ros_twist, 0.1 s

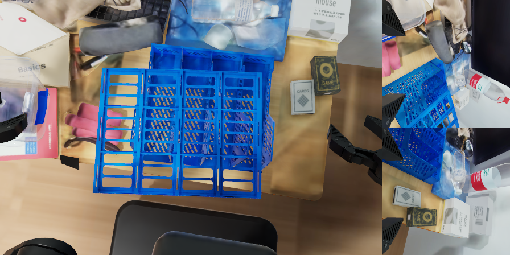R 389 -283 189, 63 45 -63, 39 -89 -23, 92. L 300 406 278, 57 -56 -60, -43 -82 37, 91. Camera 169 30 1070, 18 3 -98, 15 -99 0

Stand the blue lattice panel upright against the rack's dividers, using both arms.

right_twist: {linear: {x: 0.013, y: 0.154, z: 0.064}, angular: {x: 0.69, y: 0.59, z: 0.41}}
right_gripper: {position: 0.075}
left_twist: {linear: {x: 0.078, y: -0.100, z: -0.004}, angular: {x: -0.71, y: 0.52, z: -0.24}}
left_gripper: {position: 0.075}
